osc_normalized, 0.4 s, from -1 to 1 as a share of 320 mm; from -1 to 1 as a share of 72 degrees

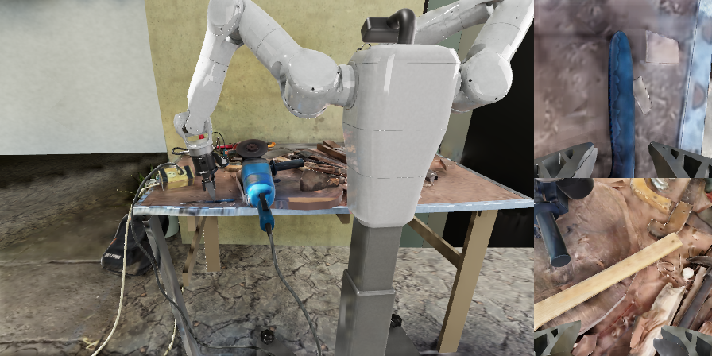R 385 -24 306, 18 59 -79, 98 -19 8, 49. L 202 466 17, 2 -17 -99, -99 -12 0, 30. Camera -701 355 402, 94 -7 -33, -8 -100 0

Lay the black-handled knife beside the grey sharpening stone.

[0.000, 0.000, 0.000, 0.000, 0.000, 0.000, -0.28, 0.000, 0.001, -0.007, 0.000, 0.000, 0.000, 0.24]
